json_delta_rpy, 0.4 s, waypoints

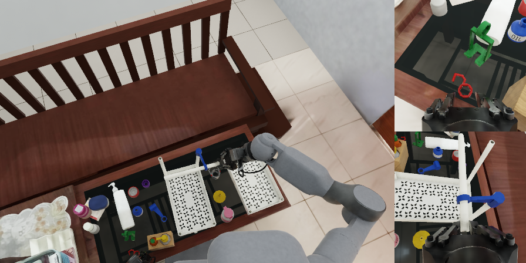R 486 -33 276, 10 54 -84, 94 22 25, 16. L 140 345 18, 35 35 -87, 70 -71 0, 38. Camera 65 52 1461, 44 -1 -90, -3 -100 -1

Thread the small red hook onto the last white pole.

{"right": {"position": {"x": -0.1, "y": -0.3, "z": 0.7}, "rotation": {"roll": 0.0, "pitch": 0.0, "yaw": -0.5}, "grip": 0.00}, "left": {"position": {"x": 5.0, "y": 4.5, "z": -6.8}, "rotation": {"roll": 0.1, "pitch": 0.0, "yaw": 0.4}, "grip": 0.00}}
